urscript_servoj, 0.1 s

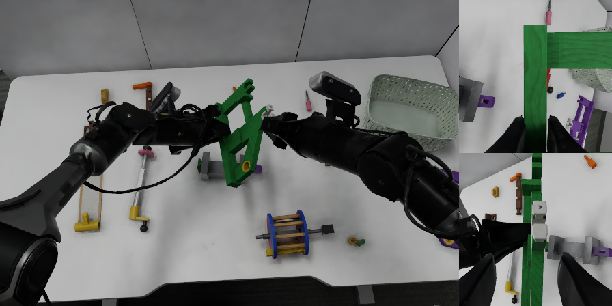R joints 33 79 -66 10 32 38, 325 -72 302, 60 51 -62, 3 -79 -61, 42. L joints -19 103 -72 -60 40 3, 383 28 190, 28 -72 -64, 17 -62 77, 14. Camera 14 11 861, 43 0 -90, -4 -100 -2
servoj([0.5794, 1.3717, -1.1510, 0.1671, 0.5620, 0.6633]) # right
rq_move(147) # right
servoj([-0.3260, 1.7994, -1.2522, -1.0488, 0.6947, 0.0583]) # left
rq_move(219) # left

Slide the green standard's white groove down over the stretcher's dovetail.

servoj([0.5835, 1.3728, -1.1503, 0.1616, 0.5534, 0.6671]) # right
rq_move(148) # right
servoj([-0.3261, 1.7811, -1.2730, -1.0659, 0.7102, 0.0672]) # left
rq_move(255) # left
